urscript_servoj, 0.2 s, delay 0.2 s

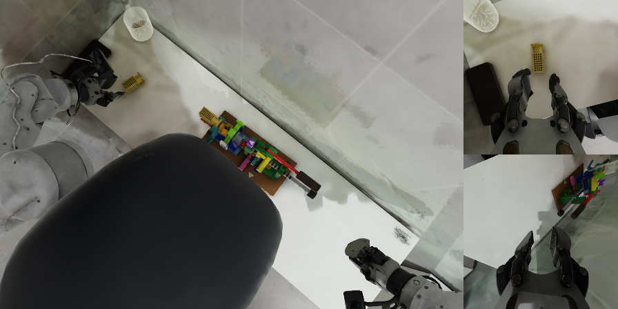R joints -86 32 63 -112 -106 0 -56, 279 -312 172, 0 67 -74, 39 68 62, 34. L joints -39 68 44 -120 49 -39 -34, 217 469 53, 66 -15 -74, -26 -96 -4, 34. Camera 156 -38 994, 14 12 -98, 65 -76 0
servoj([-1.5002, 0.5621, 1.0916, -1.9622, -1.8559, -0.0074, -0.9764]) # right
rq_move(184) # right
servoj([-0.6843, 1.1795, 0.7685, -2.0896, 0.8513, -0.6740, -0.6004]) # left
rq_move(182) # left

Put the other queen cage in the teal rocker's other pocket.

rq_move(186) # right
servoj([-0.6923, 1.1956, 0.8029, -2.0438, 0.8705, -0.6476, -0.5121]) # left
rq_move(180) # left
